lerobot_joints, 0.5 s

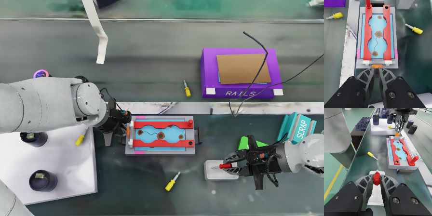R joints -99 36 57 -127 58 -29 38, 222 -203 106, -2 74 -67, 100 3 1, 15. L joints 126 72 -99 -118 -87 -1 -26, 337 119 78, 0 -34 -94, -100 -1 0, 5. Camera 96 -2 859, 38 0 -92, 1 -100 1
{"right_j1.pos": -98.8, "right_j2.pos": 36.0, "right_j3.pos": 56.8, "right_j4.pos": -126.9, "right_j5.pos": 57.6, "right_j6.pos": -28.8, "right_j7.pos": 37.6, "right_grip.pos": 19, "left_j1.pos": 126.1, "left_j2.pos": 72.2, "left_j3.pos": -98.9, "left_j4.pos": -117.9, "left_j5.pos": -87.0, "left_j6.pos": -1.3, "left_j7.pos": -26.2, "left_grip.pos": 6}

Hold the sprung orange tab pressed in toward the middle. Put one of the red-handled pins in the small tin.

{"right_j1.pos": -103.9, "right_j2.pos": 22.6, "right_j3.pos": 51.9, "right_j4.pos": -116.9, "right_j5.pos": 50.0, "right_j6.pos": -36.7, "right_j7.pos": 37.7, "right_grip.pos": 0, "left_j1.pos": 126.1, "left_j2.pos": 72.2, "left_j3.pos": -98.9, "left_j4.pos": -117.9, "left_j5.pos": -87.0, "left_j6.pos": -1.4, "left_j7.pos": -26.2, "left_grip.pos": 5}
